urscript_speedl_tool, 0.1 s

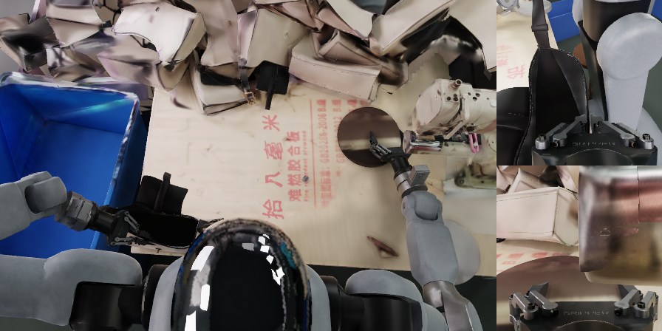R 456 1230 528, -13 33 93, 99 9 11, 92. L -226 1088 152, 73 64 -25, -32 0 -95, 8. Camera 1238, 2 95 32, 100 -2 0

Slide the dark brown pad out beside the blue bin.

speedl(in_tool([-0.011, -0.142, 0.014, -0.02, 0.01, 0.02]), a=5) # right
rq_move(27) # right
speedl(in_tool([0.000, 0.000, 0.000, 0.00, 0.00, 0.00]), a=5) # left
rq_move(255) # left
